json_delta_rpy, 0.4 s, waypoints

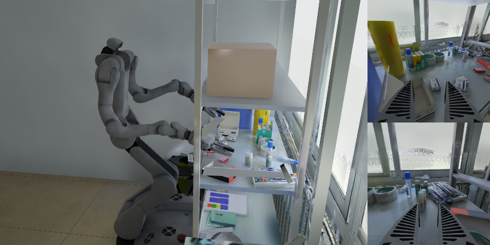R 415 -272 77, 93 -27 -25, -28 -96 0, 45. L 359 163 137, 76 -51 -41, -56 -83 0, 78. Base. Camera 308 -1878 828, -9 94 -34, 100 9 0

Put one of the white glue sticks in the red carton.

{"right": {"position": {"x": 16.6, "y": 23.4, "z": 3.7}, "rotation": {"roll": -1.4, "pitch": -3.7, "yaw": 1.3}, "grip": 0.39}, "left": {"position": {"x": 0.1, "y": -0.1, "z": 0.0}, "rotation": {"roll": 0.1, "pitch": 0.0, "yaw": 0.0}, "grip": 0.66}, "base": {"forward": -0.1, "left": -0.1, "turn_left": 0.0}}
